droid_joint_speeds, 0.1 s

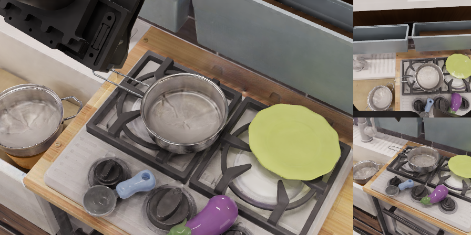R joints -4 73 72 -52 -1 0, 297 -16 197, 60 -2 -80, -5 -100 -1, 66. Camera 53 -257 592, 47 28 -84, 52 -86 0

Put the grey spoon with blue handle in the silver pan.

[-0.24, 0.52, -0.11, -0.39, 0.02, 0.16, 0.24]
